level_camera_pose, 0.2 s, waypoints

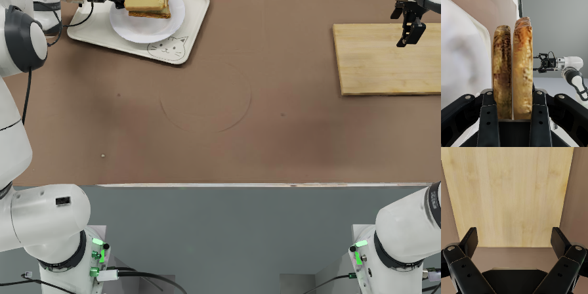R 454 924 727, -5 100 0, 1 0 -100, 87. L -218 959 899, 99 14 3, 14 -99 -4, 36. Camera 1063, -1 92 40, 100 1 0
R614731432495600500501500400087 L445740475599514503514401496036

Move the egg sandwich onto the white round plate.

R614731432495600500501500400088 L444743474598522501522402500035
